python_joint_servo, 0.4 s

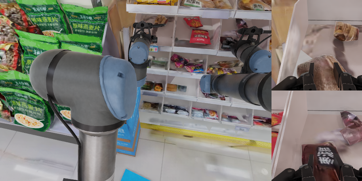R joints -85 -124 -108 26 86 1, 770 -366 30, 89 0 -45, 1 -100 0, 35. L joints -97 -129 -98 22 97 -4, 794 72 32, 90 0 -44, 0 -100 0, 34. Camera 79 -2 609, 52 12 -84, 12 -99 -6
right.servo_j([-1.480, -2.165, -1.888, 0.448, 1.499, 0.019])
right.gripper.move(0.035)
left.servo_j([-1.701, -2.260, -1.716, 0.377, 1.697, -0.075])
left.gripper.move(0.034)

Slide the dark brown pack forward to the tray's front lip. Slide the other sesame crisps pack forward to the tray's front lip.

right.servo_j([-1.479, -2.119, -1.889, 0.399, 1.499, 0.020])
left.servo_j([-1.696, -2.209, -1.718, 0.311, 1.684, -0.073])
left.gripper.move(0.035)
